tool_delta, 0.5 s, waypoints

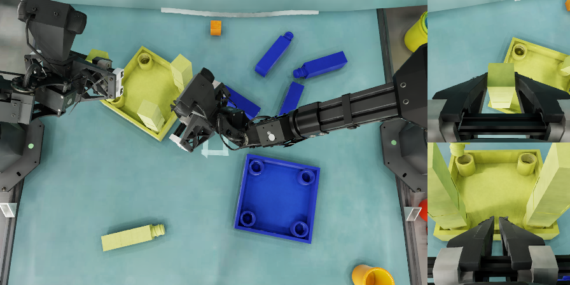R -73 627 217, -70 54 46, 55 0 84, 4. L -212 523 265, 14 75 65, 97 1 -23, 30. Camera 668, 1 98 21, 100 -1 0

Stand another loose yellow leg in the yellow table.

R487502501499497499501 L492503512500500499486
